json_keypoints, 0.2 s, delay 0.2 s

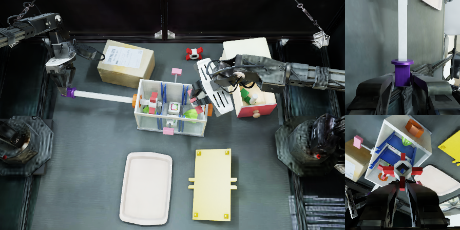R 78 -90 223, 6 38 -92, -89 -39 -22, 9. L 162 316 109, -70 -10 -71, -72 8 69, 24. Camera -308 -24 1066, 37 0 -93, 0 -100 0
{"right": {"points": [71.4, -136.5, 333.4, 91.2, -84.7, 226.0, 65.6, -96.1, 219.7]}, "left": {"points": [245.9, 327.7, 193.8, 146.3, 317.6, 124.0, 177.7, 314.0, 93.5]}}

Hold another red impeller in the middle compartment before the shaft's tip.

{"right": {"points": [104.9, -103.4, 295.4, 123.9, -28.2, 203.3, 104.0, -26.2, 203.1]}, "left": {"points": [244.3, 328.5, 192.6, 152.0, 318.5, 115.9, 166.1, 316.8, 101.8]}}
